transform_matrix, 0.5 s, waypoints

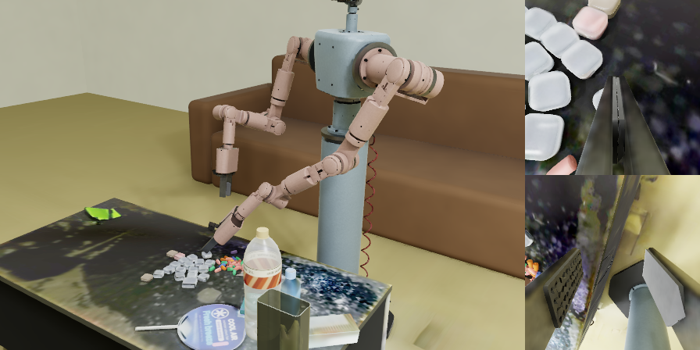R 420 -207 152, 15 20 -97, -58 -78 -24, 50. L 557 10 33, 60 -29 -75, -45 -89 -1, 0. Camera 939 1679 943, -32 -88 -34, -94 34 0
right matrix: 0.802 -0.579 0.145 0.420 -0.597 -0.778 0.196 -0.207 -0.001 -0.244 -0.970 0.152; gripper: 0.050
left matrix: 0.666 -0.449 0.596 0.557 -0.339 -0.894 -0.294 0.010 0.664 -0.006 -0.747 0.033; gripper: 0.000

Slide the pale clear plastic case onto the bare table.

left matrix: 0.410 -0.829 0.379 0.472 -0.621 -0.559 -0.549 -0.051 0.667 -0.010 -0.745 0.031
